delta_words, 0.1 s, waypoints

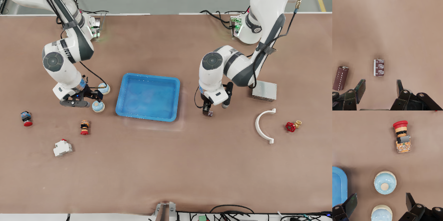R -395 928 385, 0 100 1, -100 0 4, 83. L 192 929 345, 13 98 -13, -27 -9 -96, 56. Camera 1044, -1 94 33, 100 1 0

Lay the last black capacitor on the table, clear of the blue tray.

R right 0 tipaway 0 close 1 L right 1 away 13 tipaway 2 cw 1 tipleft 1 open 1
